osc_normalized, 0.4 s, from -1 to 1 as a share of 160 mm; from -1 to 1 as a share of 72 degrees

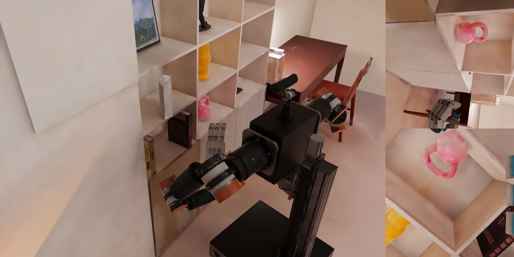R 483 -345 79, 94 -4 34, -5 -100 4, 69, tips -100 -54 143, -117 -137 144, -92 -157 141, -65 -173 139. L 372 59 209, 38 -64 -67, 80 -14 59, 145, tips -104 35 147, -159 207 125, -128 223 125, -97 238 125. Base. Head 0 35. Camera -616 1257 1396, 60 -57 -56, -69 -72 0

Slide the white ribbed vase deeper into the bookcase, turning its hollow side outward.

[0.000, 0.000, 0.000, 0.000, 0.000, 0.000, -0.02, 0.000, 0.000, 0.000, 0.000, 0.000, 0.000, 0.000, 0.000, 0.000, 0.000, 0.000, 0.000, 0.000, 0.000, 0.000, 0.000, 0.000, 0.000, -1.00, 0.000, 0.000, 0.000, 0.000, 0.000, 0.000, 0.000, 0.000, 0.000, 0.000, 0.000, 0.000, -0.067, -0.099, -0.016, 0.000, 0.000]
